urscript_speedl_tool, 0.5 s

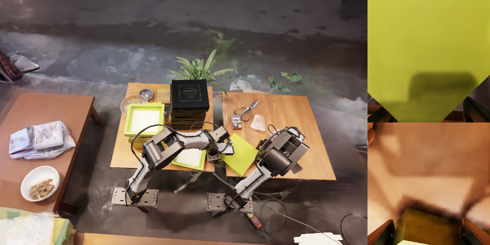R 410 980 385, -35 93 9, -21 2 -98, 60. L 196 992 379, 37 93 0, 6 -3 -100, 59. Camera 1000, 2 86 50, 100 -3 0

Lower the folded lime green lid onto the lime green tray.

speedl(in_tool([0.001, 0.000, 0.000, 0.00, 0.00, -0.01]), a=5) # right
rq_move(121) # right
speedl(in_tool([-0.001, 0.001, -0.001, 0.01, 0.01, 0.00]), a=5) # left
rq_move(119) # left
